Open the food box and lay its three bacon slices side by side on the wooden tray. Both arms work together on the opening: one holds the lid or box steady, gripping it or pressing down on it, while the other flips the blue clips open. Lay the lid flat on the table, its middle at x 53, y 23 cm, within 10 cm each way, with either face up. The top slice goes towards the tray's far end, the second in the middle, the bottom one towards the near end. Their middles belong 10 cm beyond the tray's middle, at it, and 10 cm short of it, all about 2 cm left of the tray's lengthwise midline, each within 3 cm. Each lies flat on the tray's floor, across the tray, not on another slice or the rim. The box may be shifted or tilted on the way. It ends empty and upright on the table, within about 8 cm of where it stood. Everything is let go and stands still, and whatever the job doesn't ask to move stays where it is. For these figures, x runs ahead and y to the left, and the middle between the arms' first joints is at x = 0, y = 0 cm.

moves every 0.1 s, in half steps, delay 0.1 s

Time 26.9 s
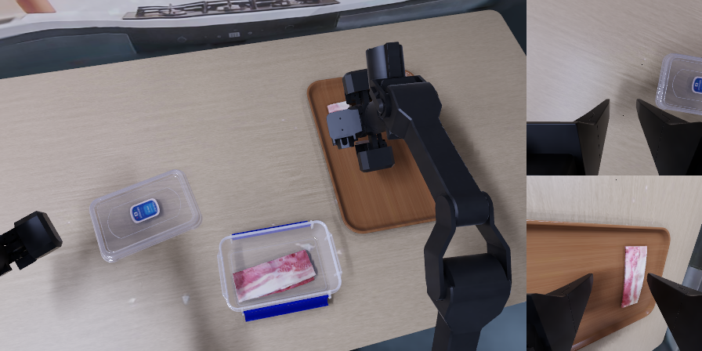C565 R548673358492591540480459589065 L401661287483595526583500556030

R432486375473500494500
R431488375475500494500
R431492375475500494500
R432496375473500494500
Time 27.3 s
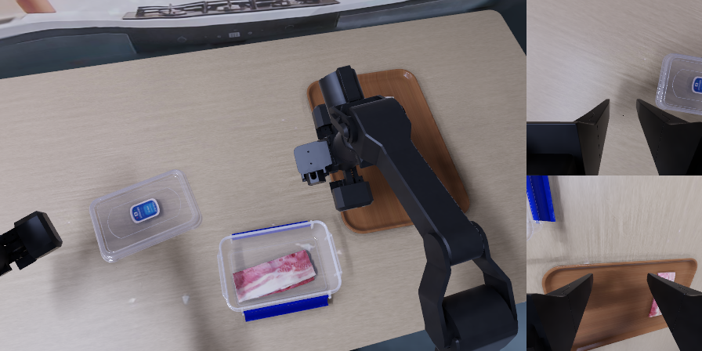C565 R534670333497597523478477595065 L401661287483595526583500556030

R434500376472500496505
R436502376474500496505
R438508379474500496500
R439510381477500495500
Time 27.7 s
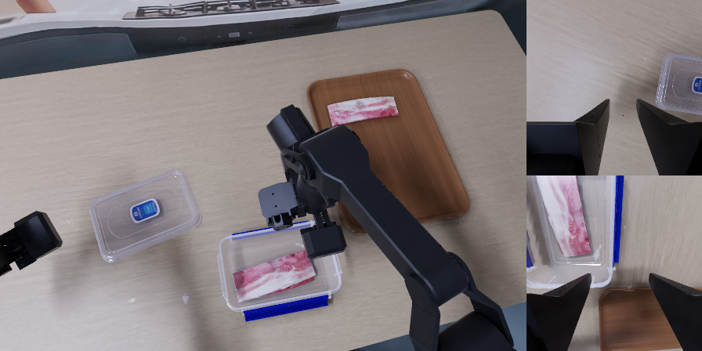C565 R520669309501600506478495597069 L401661287483595526583500556030

R450514404486500497500
R458518423
R473514449
R483510465
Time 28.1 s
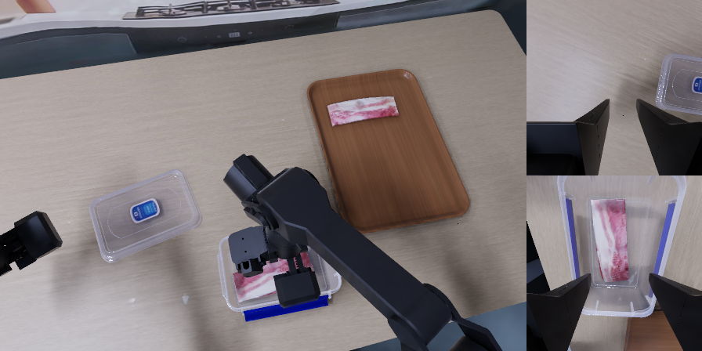C565 R510672289503600498477503597069 L401661287483595526583500556030

R493504486
R497502495
hold
hold
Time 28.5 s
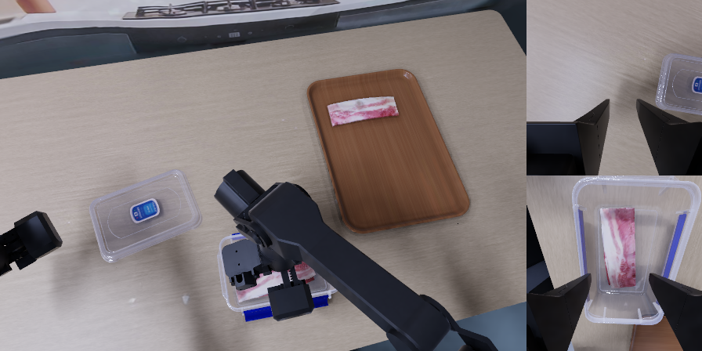C565 R509672288503600498478503597069 L401661287483595526583500556030

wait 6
R493520503500490500500
R483538504500478500500
R485562503500484500500
R492572500
R498562501
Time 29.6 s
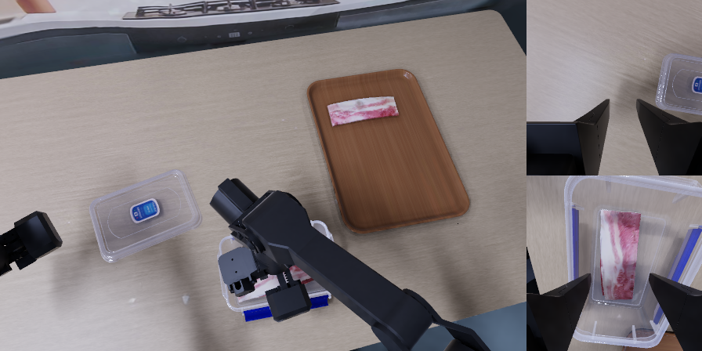C565 R507681288503600498468502595069 L401661287483595526583500556030

R500544502
R500530500
R500526500
R500514500500500500495
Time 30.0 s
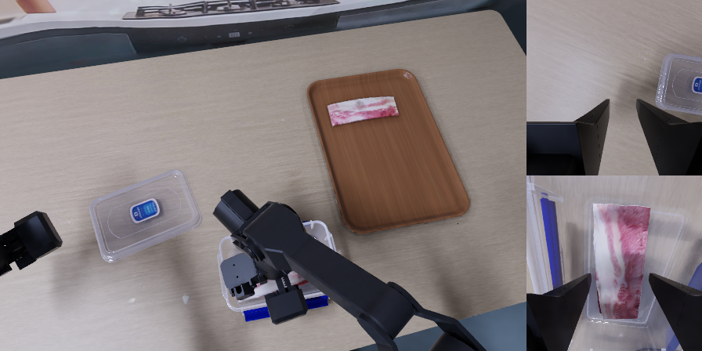C565 R507690288503600498469502595069 L401661287483595526583500556030

R500506500500500500495
R500502500500500500492
R500502500498500500492
R500500500498500500492
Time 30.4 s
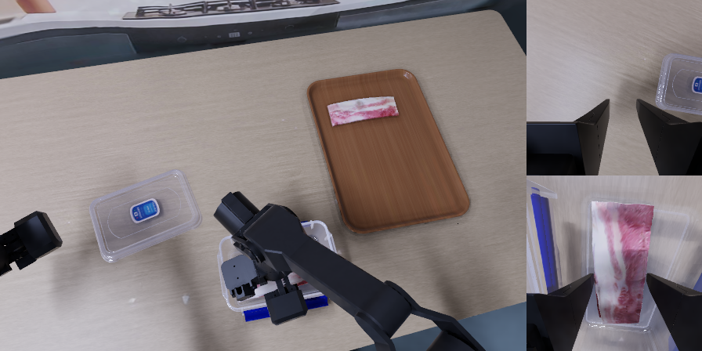C565 R507691288503600498469503595059 L401661287483595526583500556030

R500498500500500500492
R500500500500500500495
R500500500500500500495
R500484502500500500495
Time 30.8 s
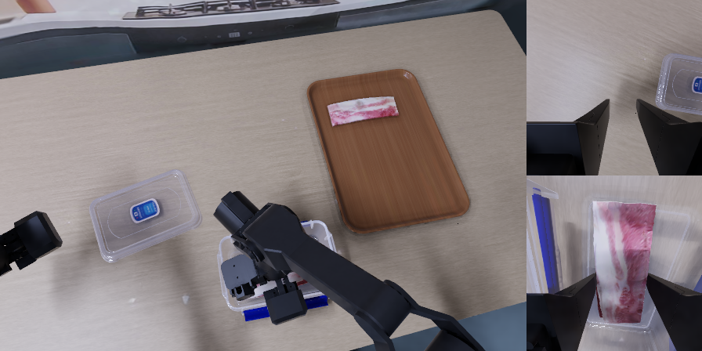C565 R507691288503600498469503595055 L401661287483595526583500556030

R500468500500500500506
R498442500
R500428500
R500424502
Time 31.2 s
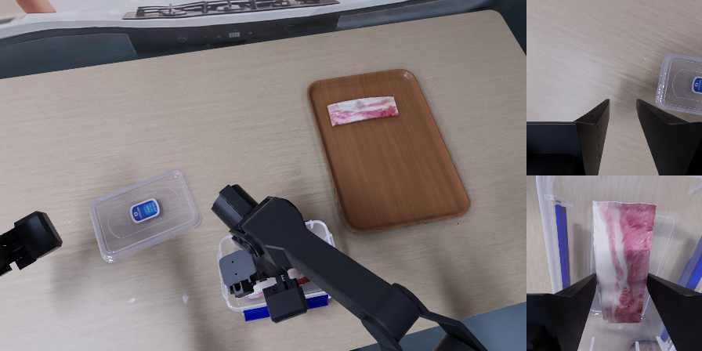C565 R507683288503600498469503595055 L401661287483595526583500556030

R500432500
R500450500
R500466500
R500484500
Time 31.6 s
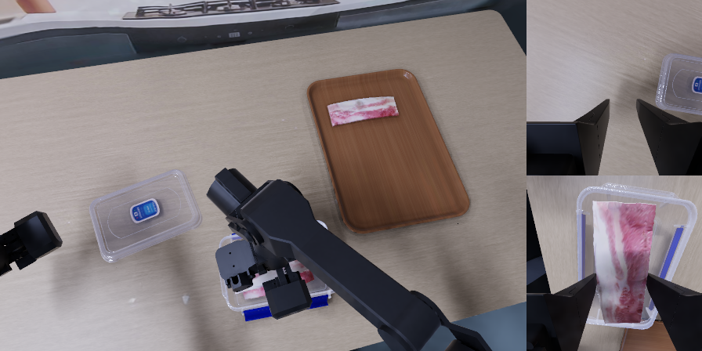C565 R507671288503600498469503595055 L401661287483595526583500556030

R500494502
hold
hold
hold
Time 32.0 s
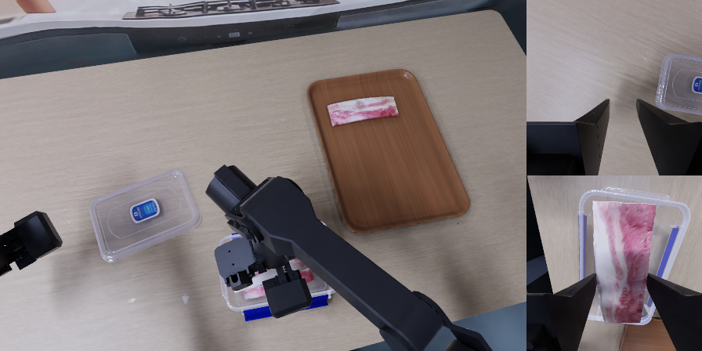C565 R507670288503600498469503595055 L401661287483595526583500556030

hold
R513494515502500500500
R526490531504502501500
R550490561506504501500
R565488581508506502500
R581492601510506502500
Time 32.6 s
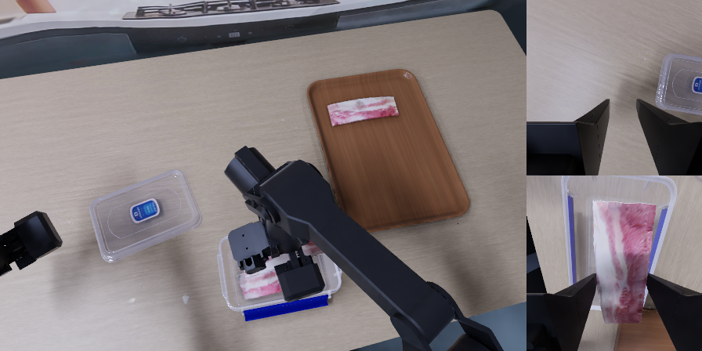C565 R513668297501600500471501596055 L401661287483595526583500556030

R588498609512506503500
R591500614512506503500
R591500612512506503500
R591502612510506502500
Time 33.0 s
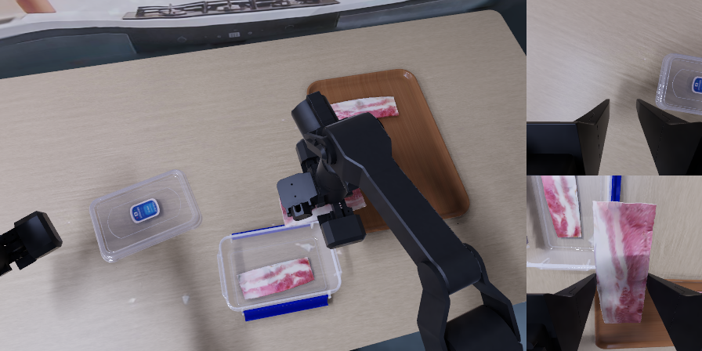C565 R531668318500600507476493597055 L401661287483595526583500556030

R591504614512506503500
R588522609512506503500
R589536605512506503500
R575546591509504504500
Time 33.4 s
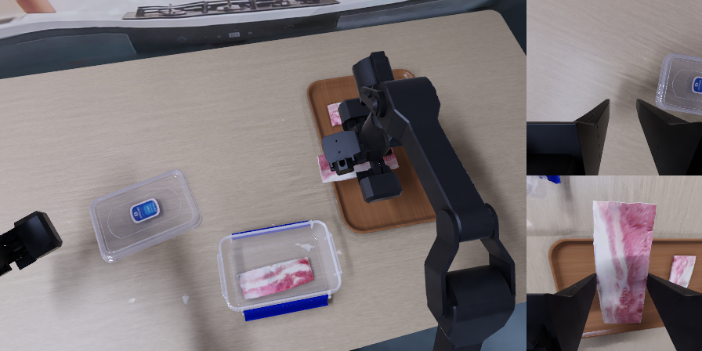C565 R552673343498599515481485597055 L401661287483595526583500556030

R568548579507504504500
R546544558506504501500
R531540542506502501500
R518534529
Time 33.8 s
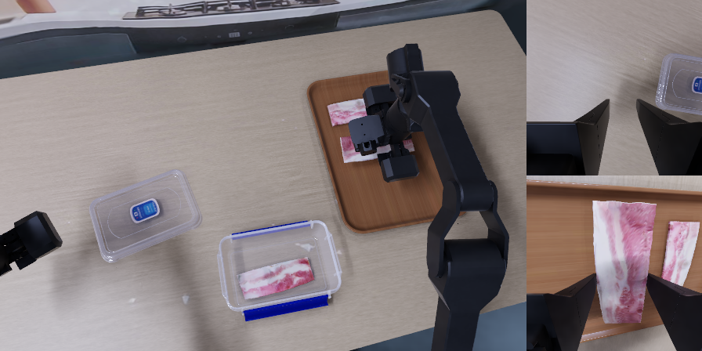C565 R562681354497598519484481597055 L401661287483595526583500556030

R515530524
R509528516
R505526514
R501514506
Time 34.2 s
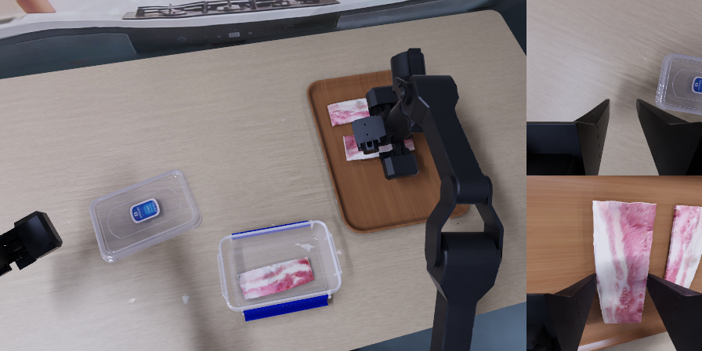C565 R565688358496598520484480597055 L401661287483595526583500556030

R500506502
hold
hold
R500500500500500500514
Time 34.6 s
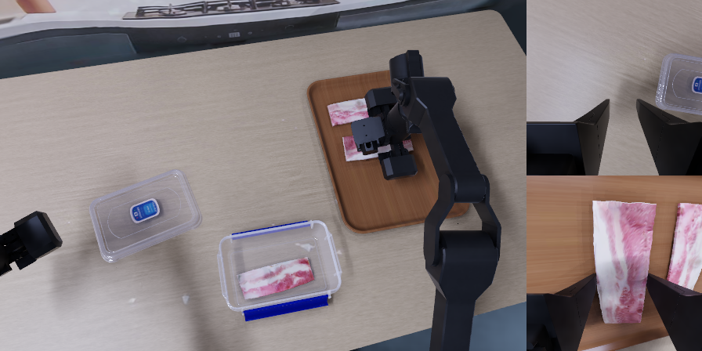C565 R565689358496598520484480597055 L401661287483595526583500556030

R500498500500500500513
R500500500500500500508
hold
hold
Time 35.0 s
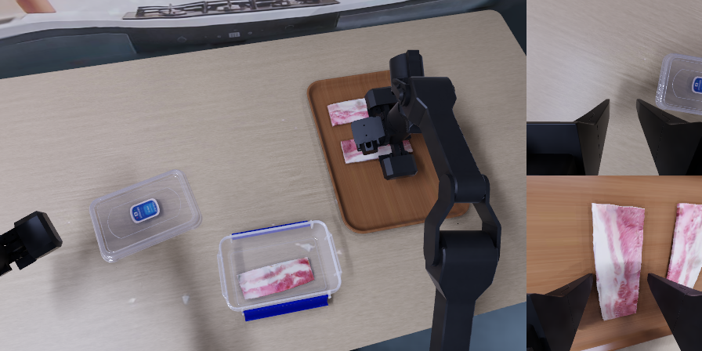C565 R565689358496598520484480597065 L401661287483595526583500556030

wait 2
R498480489
R497460479
R471442448496498499500
R448436424492496498500
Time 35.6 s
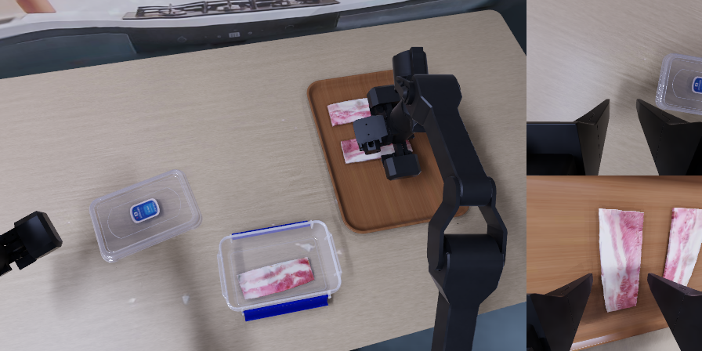C565 R564684355496598520483480597065 L401661287483595526583500556030

R423446406490494498500
R414460402489494495500
R409474399487494495500
R409474397486492497500
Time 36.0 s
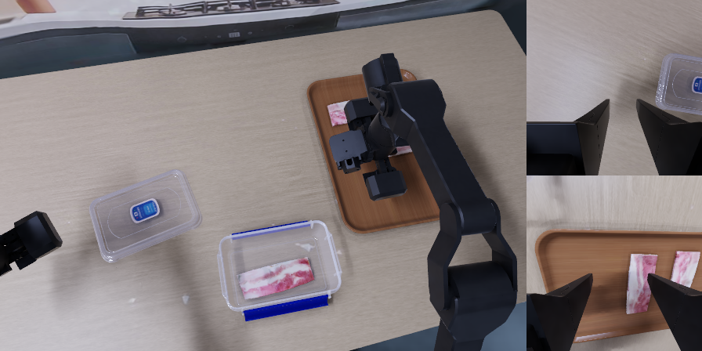C565 R546673335498599512478488597065 L401661287483595526583500556030

R410480395488492497500
R408486392488492497500
R410496393489494495500
R412500391487492495500
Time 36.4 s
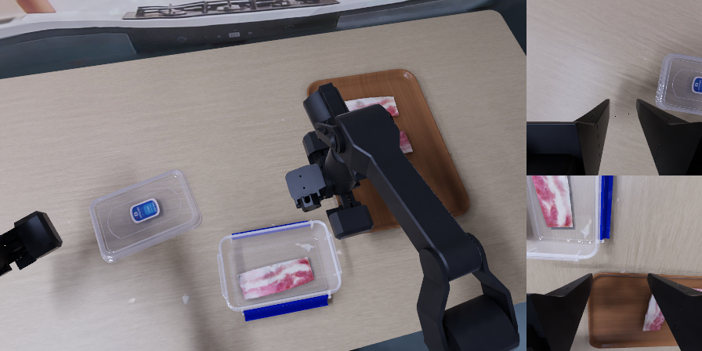C565 R530669317499600505473495596065 L401661287483595526583500556030

R417506397488494497500
R421510399488494497500
R433516417494496499500
R446516432
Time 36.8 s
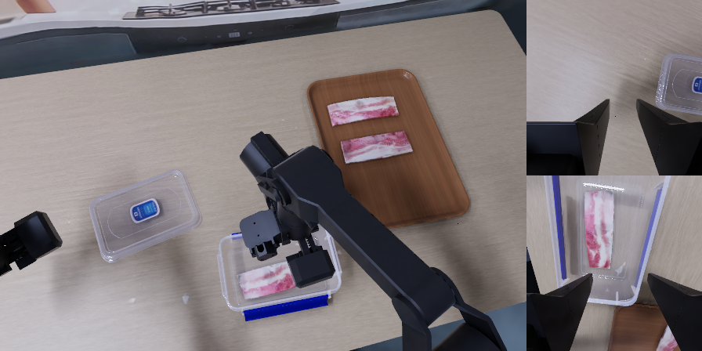C565 R514670297503600498469503595065 L401661287483595526583500556030

R465512455
R474510469
R489506487
R497502495
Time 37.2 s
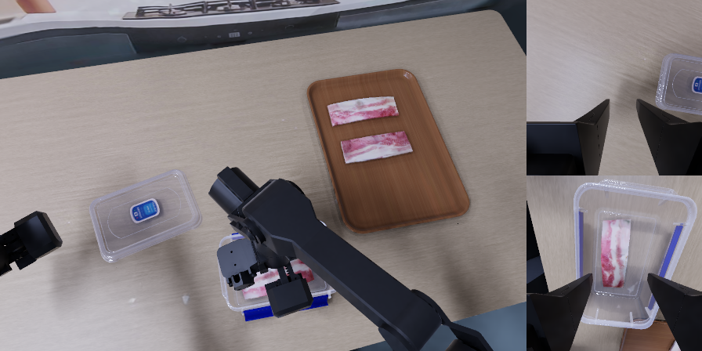C565 R507673288503600498469503595065 L401661287483595526583500556030

hold
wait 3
R513508499500508500500
R525518498500516500500
R520544501500512500500
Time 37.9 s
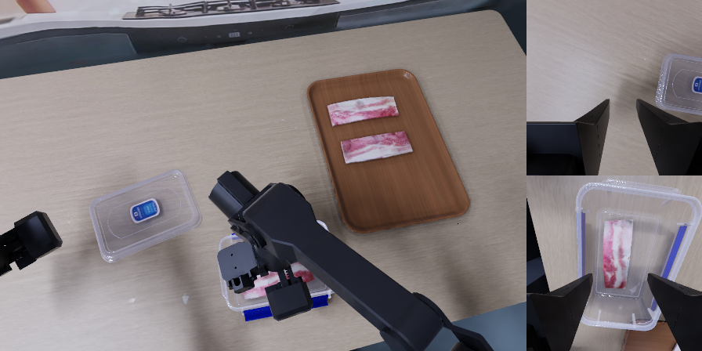C565 R508674288503600498472503596065 L401661287483595526583500556030

R508566500
R502572500
R500568500
R500550500
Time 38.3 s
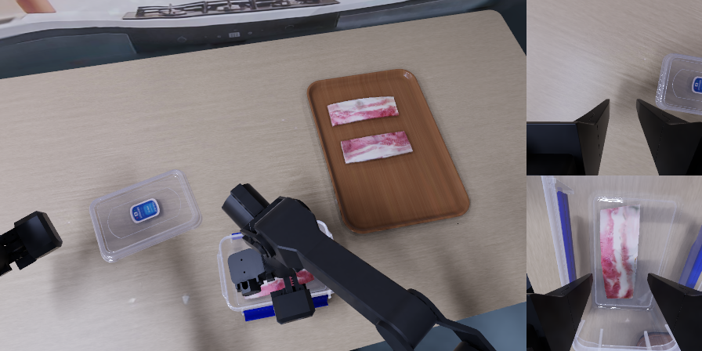C565 R511686288503600498476502597065 L401661287483595526583500556030

R500536500
R500524502
R500522500
R500514500500500500495
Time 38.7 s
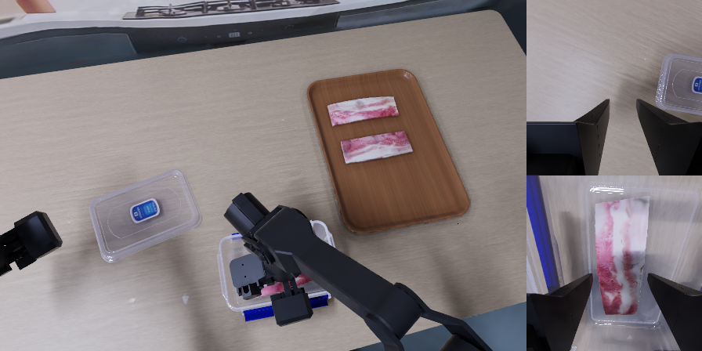C565 R511692288502600498476502597065 L401661287483595526583500556030

R502506500499500498495
R502504500499500498492
R500504498498500500492
R501506496498500500495
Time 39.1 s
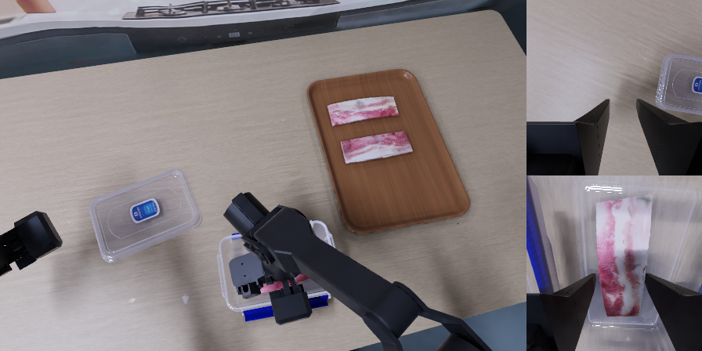C565 R510693289502600500476501597053 L401661287483595526583500556030

R501506496498500500492
R501506496498500500495
R501506494498500500495
R503488497499500498492
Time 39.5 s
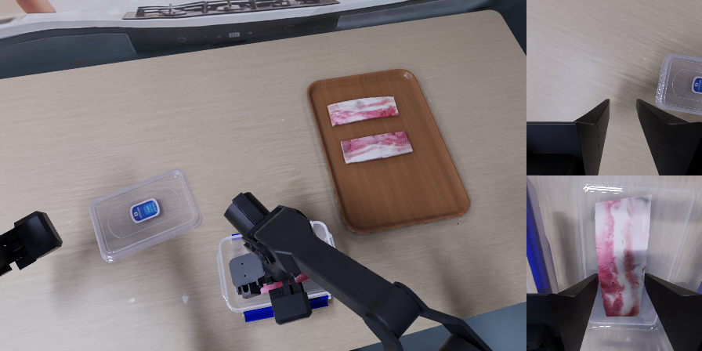C565 R510693288502600500476501597051 L401661287483595526583500556030

R503470497499500498495
R500440498498500500495
R500416498500500500495
R498414501500500500506
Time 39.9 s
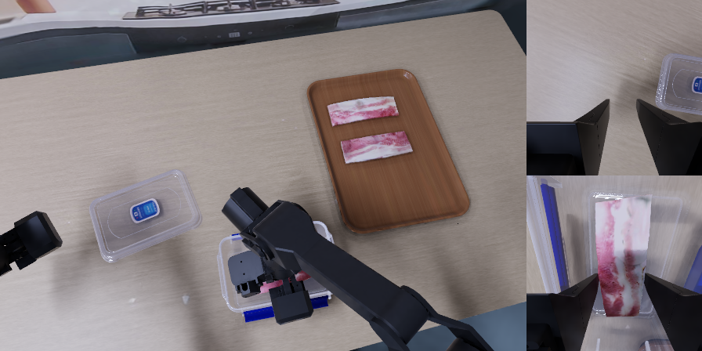C565 R510685288503600499476502597051 L401661287483595526583500556030

R498422500
R500444502
R500462500
R500484500
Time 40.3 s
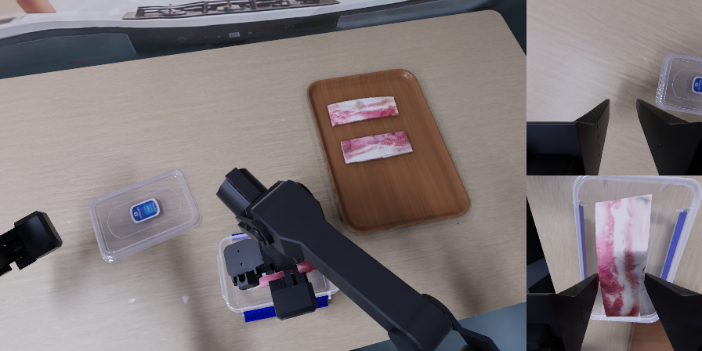C565 R510671288503600498476503597051 L401661287483595526583500556030

R500494500
hold
hold
R517494514
R533490526
